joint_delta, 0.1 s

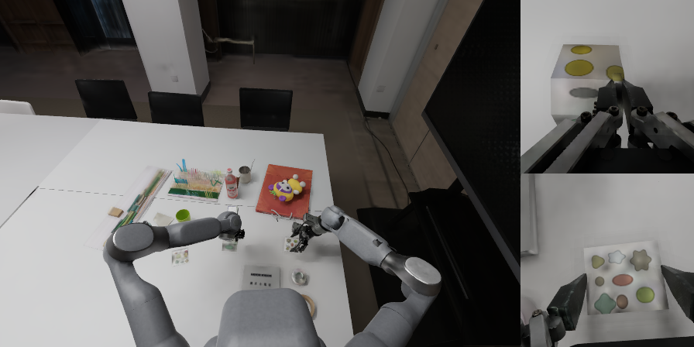R joints 20 37 -64 82 38 -25 -56, 543 -155 44, 8 49 -87, 99 -15 0, 77. L joints 126 64 -80 -96 -159 20 -46, 561 113 85, 34 -2 -94, -8 -100 -1, 8. Camera -48 10 1161, 69 -1 -72, -2 -100 0

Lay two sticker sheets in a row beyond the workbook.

R492516499497500501509459 L547528470519514487489492
